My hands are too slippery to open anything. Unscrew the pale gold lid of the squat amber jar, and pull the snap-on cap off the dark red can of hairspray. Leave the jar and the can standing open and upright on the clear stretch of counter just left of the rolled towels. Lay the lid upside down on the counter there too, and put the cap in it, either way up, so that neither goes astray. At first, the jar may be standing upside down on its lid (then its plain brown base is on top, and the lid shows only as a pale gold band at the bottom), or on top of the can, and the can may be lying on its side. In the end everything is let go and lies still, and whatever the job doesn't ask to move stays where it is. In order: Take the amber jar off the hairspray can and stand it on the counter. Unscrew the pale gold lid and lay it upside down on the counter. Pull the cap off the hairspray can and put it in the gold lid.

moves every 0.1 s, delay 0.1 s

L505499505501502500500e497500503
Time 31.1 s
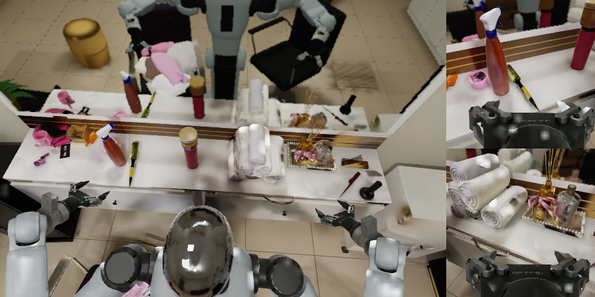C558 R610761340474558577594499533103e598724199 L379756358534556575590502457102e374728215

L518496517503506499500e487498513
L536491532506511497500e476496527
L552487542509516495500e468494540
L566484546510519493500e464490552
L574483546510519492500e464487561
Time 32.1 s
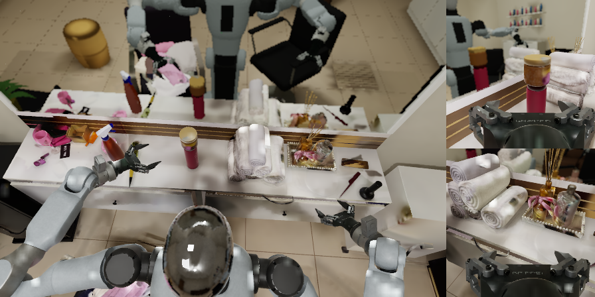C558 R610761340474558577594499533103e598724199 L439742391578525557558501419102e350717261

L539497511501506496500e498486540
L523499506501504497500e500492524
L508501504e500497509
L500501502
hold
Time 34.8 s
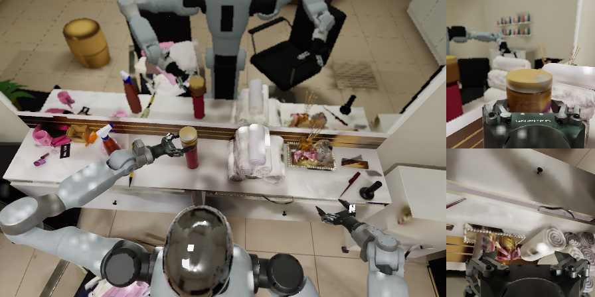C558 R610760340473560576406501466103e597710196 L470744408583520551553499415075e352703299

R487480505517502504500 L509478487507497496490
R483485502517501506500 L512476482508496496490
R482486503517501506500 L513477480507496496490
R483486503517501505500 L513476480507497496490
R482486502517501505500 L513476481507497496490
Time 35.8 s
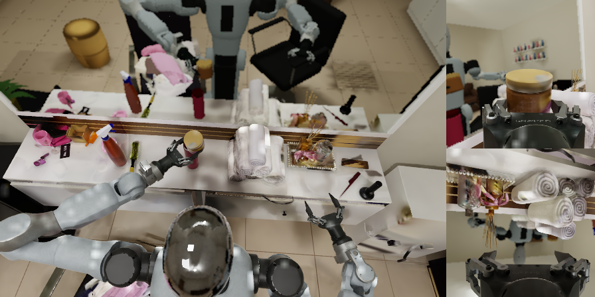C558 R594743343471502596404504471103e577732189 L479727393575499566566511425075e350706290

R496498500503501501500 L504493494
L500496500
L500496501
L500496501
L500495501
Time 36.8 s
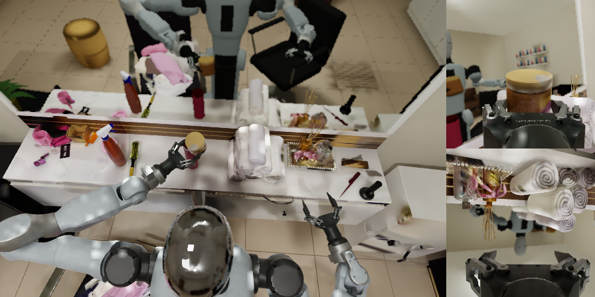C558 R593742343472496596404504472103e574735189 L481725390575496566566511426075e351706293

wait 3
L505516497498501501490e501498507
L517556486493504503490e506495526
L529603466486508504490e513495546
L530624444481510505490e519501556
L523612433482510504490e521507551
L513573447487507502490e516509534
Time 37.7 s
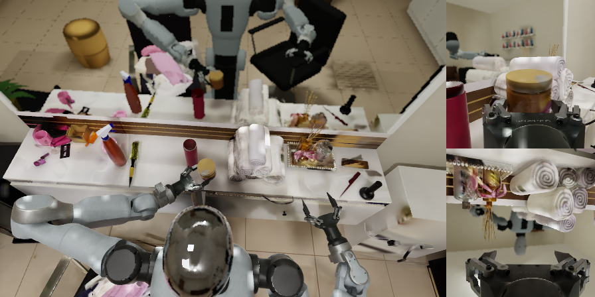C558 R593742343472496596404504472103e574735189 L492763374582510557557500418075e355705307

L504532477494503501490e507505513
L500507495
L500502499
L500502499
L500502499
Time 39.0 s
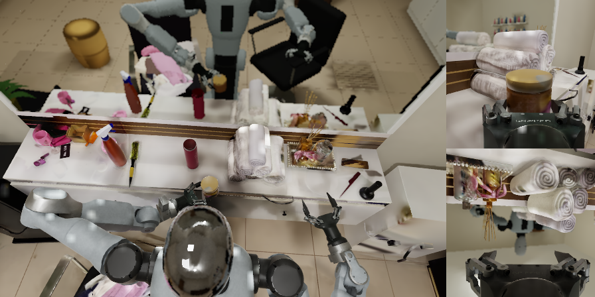C558 R592742343472496596404503472103e575737189 L494776364584516552553494416075e358708315

R478518514502495505500e507520511
R469521517502494506500e508525514
R460522521502492506500e509528518
R451522523503490506500e512531522
R442522523504488506500e513533526
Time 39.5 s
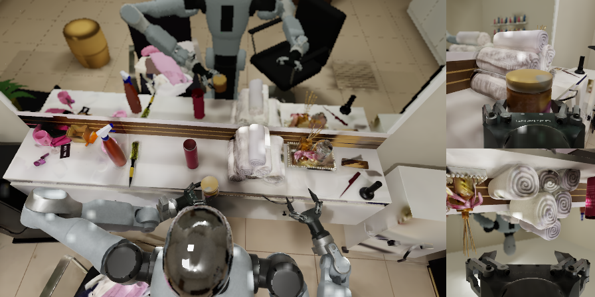C558 R576752351462490592408496461103e578748196 L494776364584516552553494416075e358708315

R434520522503486506500e513533529
R428517520503485505500e514531532
R423514515504484503500e514529533
R421512509504483502500e513526534
R424509504504484501500e513523534
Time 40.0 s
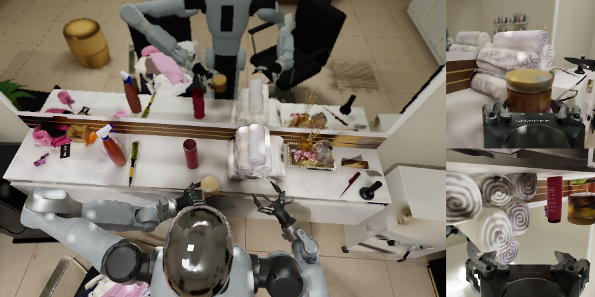C558 R540761360441481578421494439103e584763211 L494776364584516552553494416075e358708315

R428508499504484500500e513519533
R434507494503485500500e512516531
R444507491503487499500e510512526
R455506490502489498500e508509522
R468505492501492498500e506506516
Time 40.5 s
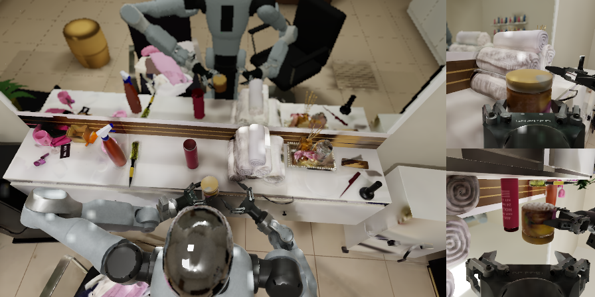C558 R506764358423477559440499420103e589772226 L494776364584516552553494416075e358708315

R482504495501495499500e504503510
R493503498e502501504
R499503499
hold
hold
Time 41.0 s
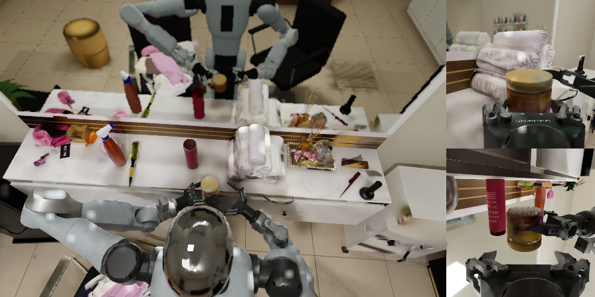C558 R499765356419477554445501417103e590774230 L494776364584516552553494416075e358708315

hold
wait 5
R495505504
R490509508
R484503512
R482497514
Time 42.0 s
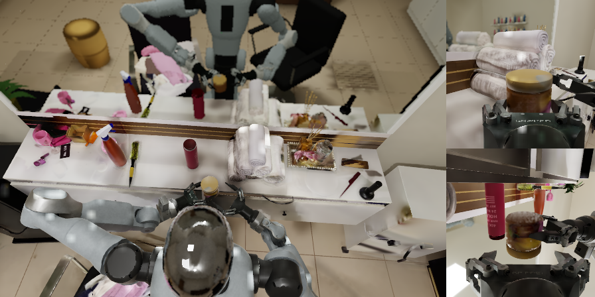C558 R497768358419478554445501417103e589776232 L494776364584516552553494416075e358708315

R481493513e499510519 Le503494505
R481493513e501508520 Le503494506
R484495509 L500499502
R489496508
R495498505500501500460
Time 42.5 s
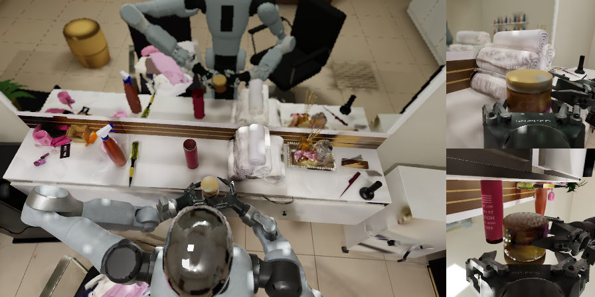C558 R488766363419477554445501417103e587780240 L494776364584516552553494416075e359707316

R498500502500501500460e505499504
R499500500500500500460e506498504
R499500500500499500460
R499500500500500500460
R499500500500500500460
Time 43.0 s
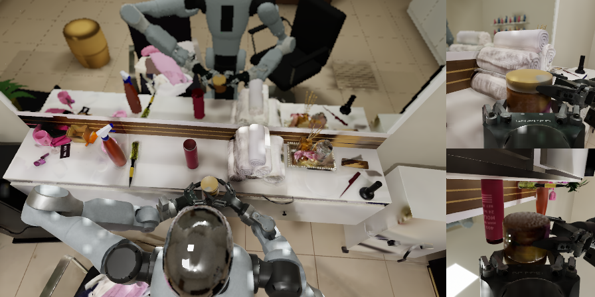C558 R488766364419477554444501417076e588780242 L494776364584516552553494416075e359706316

R497497496500495500490 L500496495500508500490
R496495492499490500490 L499494491501516500490
R495495491500487500490 L498494491502518500490
R495495491500487500490e517495523 L498494491502518500490
R495495492499488499490e516495523 L497494490502518500490
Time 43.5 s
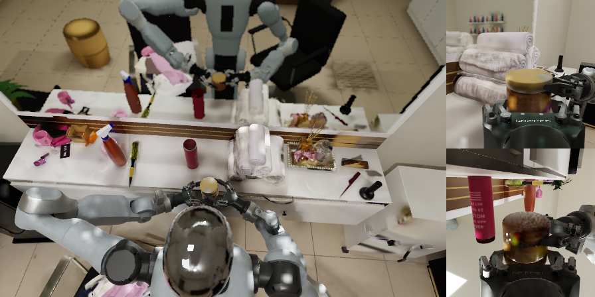C558 R486763361413476543456500410076e592780247 L494774361593515534535494406075e357703313

R495495491499488499490 L497494490502519500490e501499502
R496495492499488500490 L497495491502519499490e503501507
R496496493499488500490 L497495491501518499490
R496496493500488500490 L497495491501517500490
R496495494500488500490 L497494492502518500490
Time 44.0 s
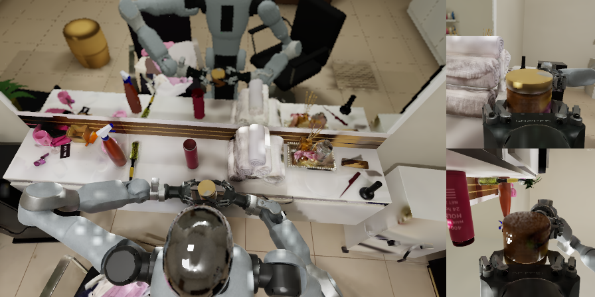C558 R484760356405477522478498402076e596778258 L492771355599513501501496400075e359702316

R497495495499489500490 L497494493502518500490
R497495495499489500490 L496494493502518500490e512505518
R497496495499489500490 L496494493502518499490e512508517
R497496496499489500490 L496495494501517499490
R499497500500494500490 L498497499500509500490
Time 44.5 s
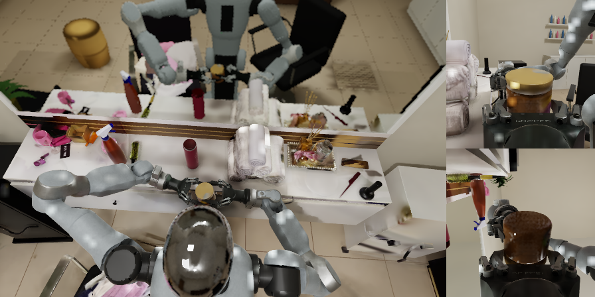C558 R482757350403476500501497400076e597779269 L491768349594513467467499406075e365702325

R500497504 L500499503
R500496502
R499494502 Le496507496
R500494502 Le496508496
R500497502
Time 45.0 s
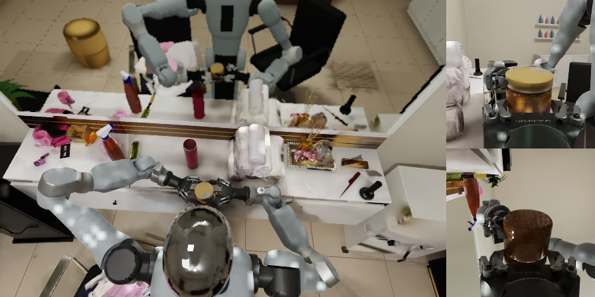C558 R482755351403476496504497400076e597779272 L490767349592513463463499407075e367702328

R500498502
R500498502
R500499502
R500499502
hold
hold
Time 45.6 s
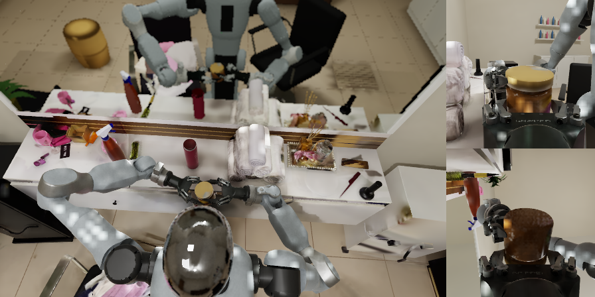C558 R482755351403476496504497400076e597779272 L491767349592513463463498407075e367703328

hold
R500493501 L500504500
R500487501 L500508500
R501487501499507501490 L496508504501496501490
R502490500498512502490 L491505510501492502490
R503494495497513502490 L489502510501491502490
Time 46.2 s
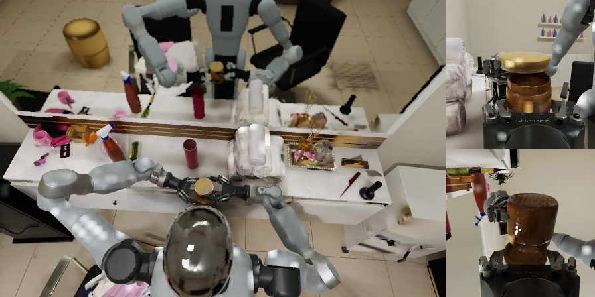C558 R482750353403475505496496400076e597778269 L489770350593514466466499406075e366704326

R504495497498513502490 L491500510501491502490
R506498498498513502490 L490500510500491502490
R507500500497514502490 L490501510500491502490
R509502500497514502490 L490501510501491502490
R510503500498513502490 L490500510501491501490
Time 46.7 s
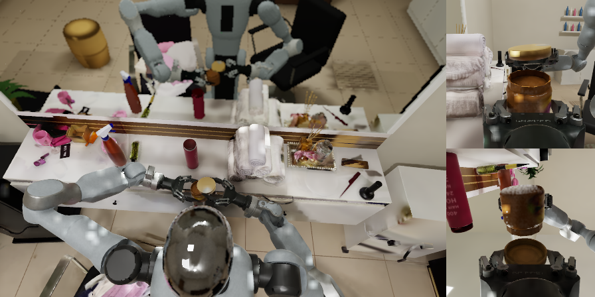C558 R485749355409473532470490405076e598777252 L484771355597519482482498402075e359703316

R506503499479501510490 L490500511500491501490
R501501496460488519490 L490501510500491501490
R499500497456485520490 L490501510501491500490
R500500498457486520490 L490501510500491500490
R500499498457486520490 L489501511500491501490
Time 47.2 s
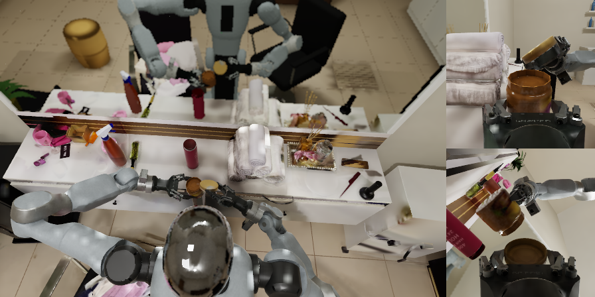C558 R487750355413472540487433426076e597775245 L478772361598520498498499400075e354704306

R500500498456485521490 L489501511501491501490
R500499498457486521490 L490501510501491500490
R500500500457486520490e522486513 L490502510500491500490
R500500499457486520490e535477521 L490502510500491500490
R499504498455484520490 L490502510500491500490
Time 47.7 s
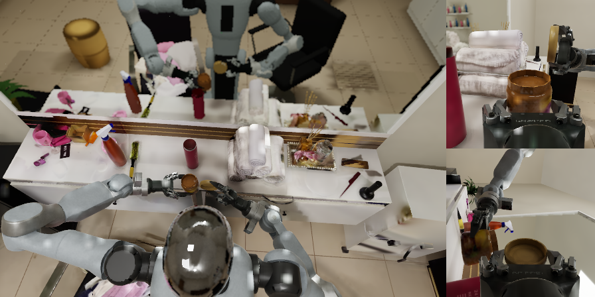C558 R487749355413471541532405502076e599774247 L472774366597521514515499401075e351706297

R499504498453484521490 L490502510500491499490
R500504499452484522490e526478521 L489502510501491499490
R499503498451483522490e523479520 L489503510500491500490
R499504499451483522490e517483517 L490504510500491500490
R500503499451484522490 L490504510500491499490
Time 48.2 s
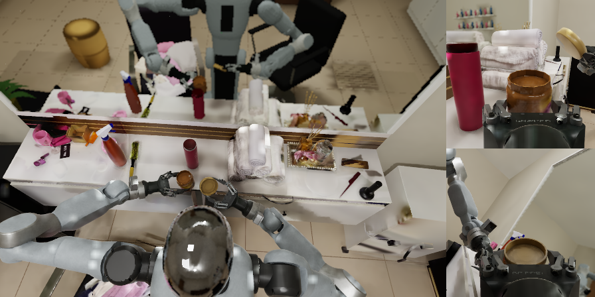C558 R487750355413471540549457576076e611765256 L467775372593521530531500405075e350708289

R500503499451484522490 L490504509500491499490
R496512507471495510490 L490504510500491499490
R492523515491506496490 L490503510500492499490
R491524518495510493490 L489504510500492500490
R492522518495510493490 L489504511500491500490
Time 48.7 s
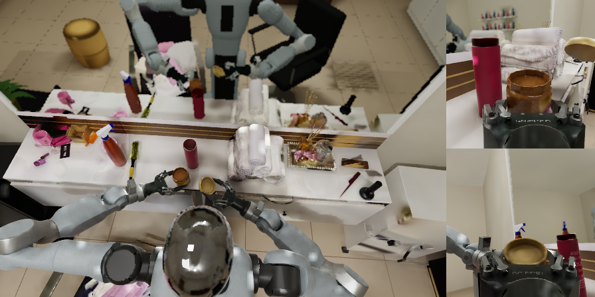C558 R485756359414479547546512588076e613763260 L461777377587520545546500411075e349708285

R492521517495509494490 L490504510500491499490
R493521518495509494490 L490504510500492499490
R494521519495510494490 L490505510500492500490
R495520520496510494490e482518500 L489504512500492500490
R495520519496509494490 L490504511500492500490
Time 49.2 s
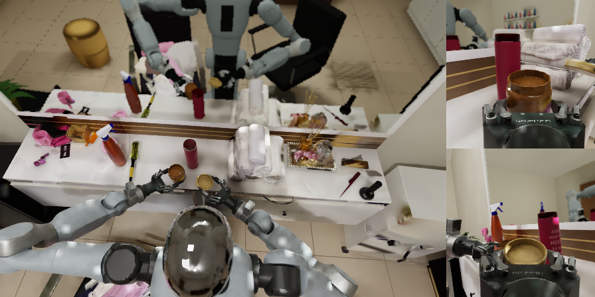C558 R482768369423495563562512577076e607770261 L455780383579520558559499419075e349709283

R497521520495510493490 L489504512500492500490
R498522520495510493490 L491504511500492499490
R498519519495509494490 L490504512500492499490
R499520519495509494490 L491505511500493500490
R499518519496510493490 L490505512500492500490
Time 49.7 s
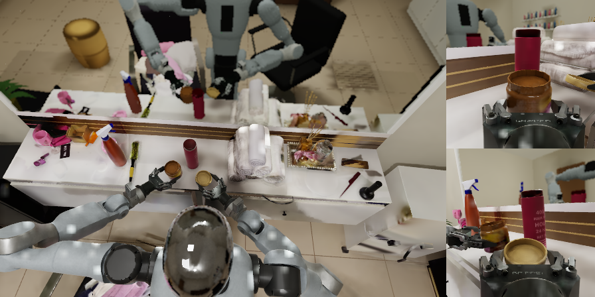C558 R481779379435510575576509564076e597778263 L450782390570520569570499429075e349708284

R500519518496510493490 L491505512500492500490
R500517516496510494490 L491506512500493500490
R502518516495510493490 L491506511500493500490
R501516514495509493490 L490508512500492500490
R502514513497508495490 L491510511500491500490
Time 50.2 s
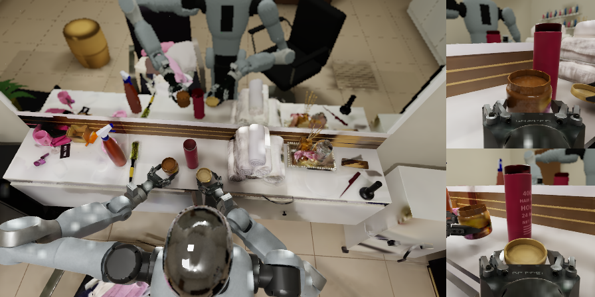C558 R481789388452524584587503549076e586785267 L445785396560520578579500439075e350708290

R502514512497506496490 L492511510500492500490
R504515510498503497490 L493513507500493500490
R505512509 L493515506501492500490e509498530
R505514505 L496514503501495500490e508498526
R504513503 L499511501
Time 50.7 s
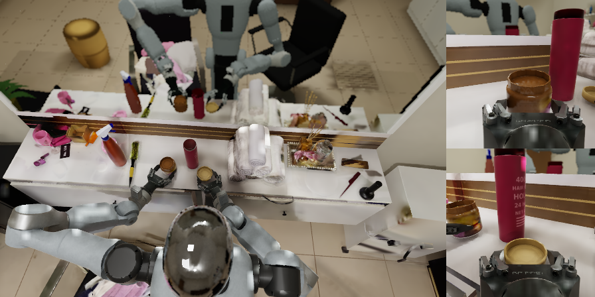C558 R482795393458529586590500544076e581788269 L441791400548519586587499451075e352708300

R503510501 L497507501
R503509500 L496506500
R503508499499501499528 L496505500499500501527
R503508499499501499528 L496505500499500501527
R502506499499501499523 L496504500499499501523
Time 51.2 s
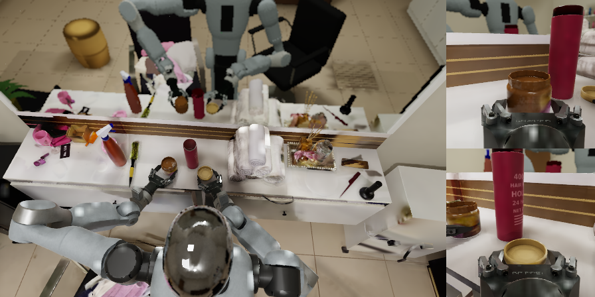C558 R482797394459528587590500543087e581788269 L442792400549519585587499451086e353708304

R500500499499500500508 L497502500499499501507
hold
hold
hold
R507485484 L492487485
R514470469 L483474469
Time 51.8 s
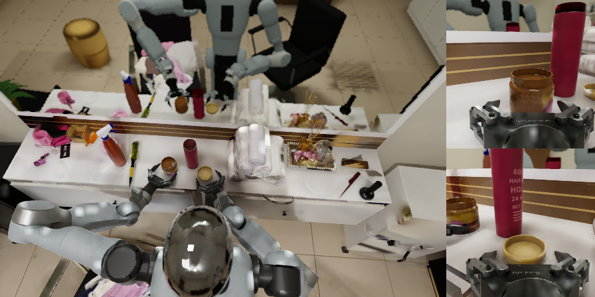C558 R483797392459530586590500543102e582788269 L440792399548520586587500451101e353708299

R514455471 L485464470
R510449479e515492496 L492456479
R505466490e510495502 L498468492
R501484498 L501487499
R500497500 L501498500
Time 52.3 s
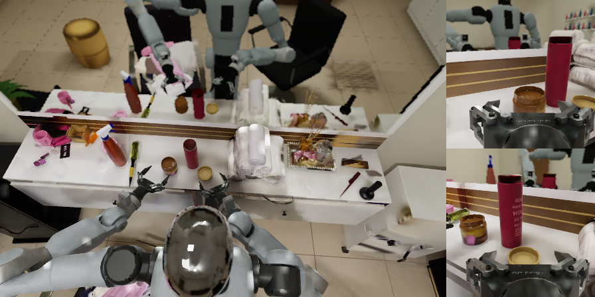C558 R488782382459530586590500543102e588785264 L434778388547520586588499452101e349712264

R500497501
R500496501
R500497501
hold
hold
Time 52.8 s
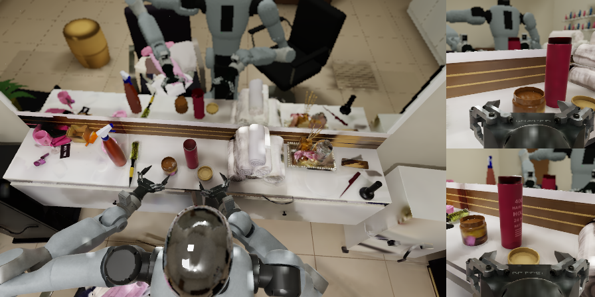C558 R488781382459530586590500543102e588784266 L434778388548520586587500452101e349712264

hold
R483489505499494496500 L504490501500501502500
R466479511498489493500 L508479502499502503500
R471468518498488494500 L514478504499503502500
R484471520497488494500e542442603 L516485504499503502500
R497469524497489491500 L518491503498504502500
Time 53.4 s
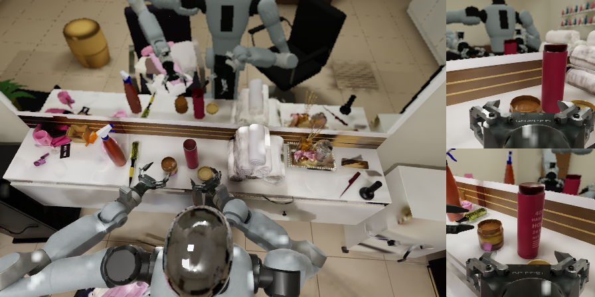C558 R477774385449538577583498556102e592777290 L438772389549524584586502449101e349712262

R499468523495489492500 L519492504497504501500
R501465522495490492500 L520492504497504501500
R503466520494491491500e520399552 L521493504498504501500
R502464518493492490500e511389544 L521493504498504501500
R504465519493493489500 L519494505497503501500
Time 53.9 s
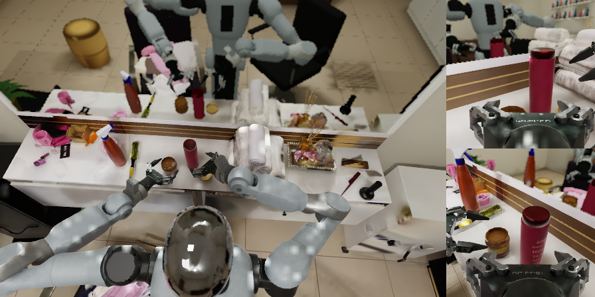C558 R474760391440556558569498573102e605735324 L448768391554529579582501443101e349712269

R504476515497497493500 L511496503
R503481513497498494500e492437508 L509496502499502500500
R499485506493497494500e488427506 L510497503498502501500
R502478515497498493500 L511496504
R502486511498499495500 L507498503499501500500
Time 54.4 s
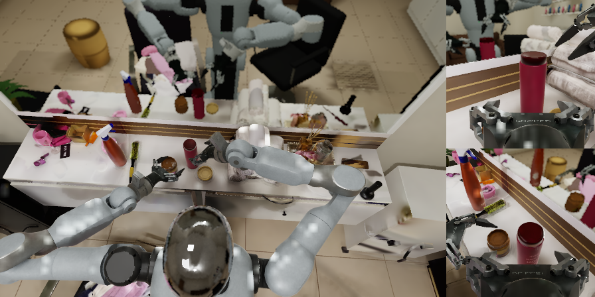C558 R474749396444569546562499578102e602696332 L454766393557533575580500440101e348711276

R501490507497499497500e488460498 L506499501
R500491504497499497500e487461496 L504499502
R501490507499500497500 L503499502499500501500
R500493505499499498500 L503499502
R500495503498499498500e490476496 L504498501
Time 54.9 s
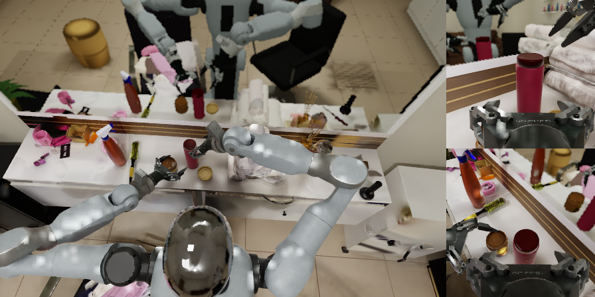C558 R474743398447574541561499580102e596679331 L457766394558534574579500439101e348710279

R500495503e489474495 L503499501
R500494504499500498500 L503499501500501500500
R501495503 L503499501
R500495503e490480494 L502500501
R499498501e492481494
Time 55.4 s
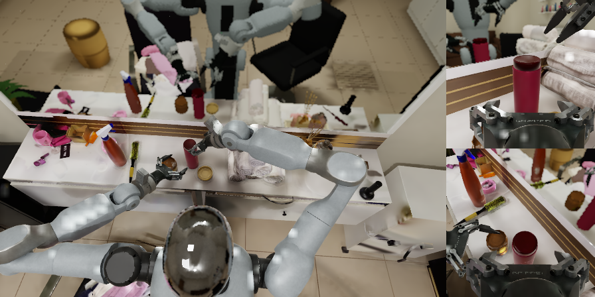C558 R474741399448576539560500580102e593670330 L459765394559534574578500438101e349709281

R502500501
hold
hold
hold
R495506504 L506504509
R490513508 L512507517
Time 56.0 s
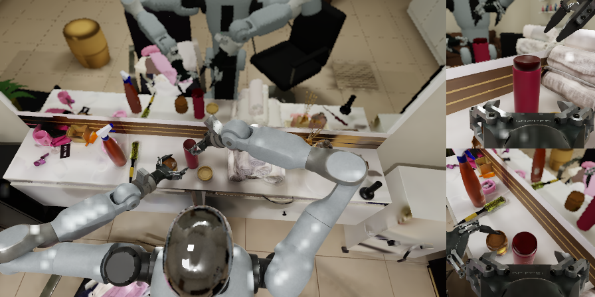C558 R473741400448576539560499580102e590666329 L460765395558534574578500438101e349709283

R488518509e479492509 L514511520
R489518510e477488507 L513512520
R491517511 L513512519
R490517511 L513512520
R492515507e481494506 L509509515
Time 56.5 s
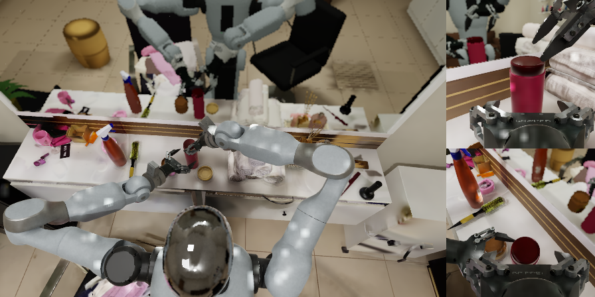C558 R468749404448576539560500580102e582664332 L468769404559534574578500438101e353704302

R494511505e482490503 L505506511
R498505504500500499460 L501504505499500500460
R500502502499500499460 L500502502499500500460
R500500501500500500460 L499502501500500500460
R500500501500500500460 L499501501500500500460
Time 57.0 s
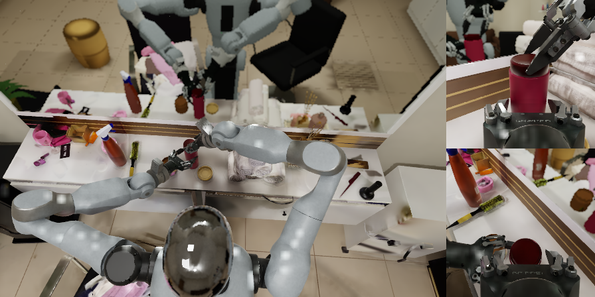C558 R465752406448577538560500580067e577663334 L470771408559535573578500438066e356703309

R500501500500500500460 L499501500500500500460
R500501499500499500460 L499501500500500500460
R500501499500499500460 L499501500500500500460
R500501500500500500460
R500492500 L499502500
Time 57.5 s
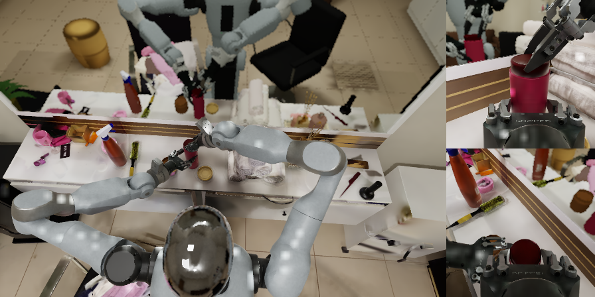C558 R465752406448576539559500580056e577662334 L470771408559534573578500438062e356703309

R500484500 L500504500
R499477500 L499504501
R497471501e494481488 L496505501
R505471493502504502490e503477480 L494508501
R519482486503508501490 L497504501
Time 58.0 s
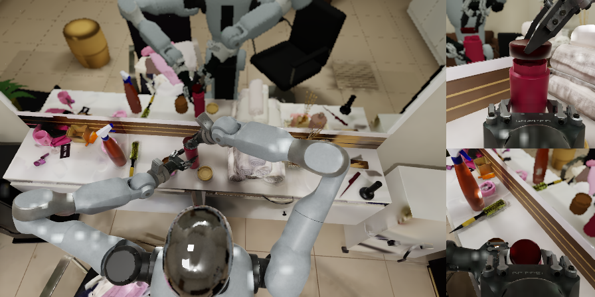C558 R466744405449576539561501579056e577658330 L471771408559533573578500437062e356703309

R522493476501507501490 L497504501499499501540
R521498473500506500490 L497503500499499501540
R519506473500506499490e511487479 L499502500500500500535
R519511474500505499490e509489482 L501500499500500500515
R516521479499505499490 L494496490
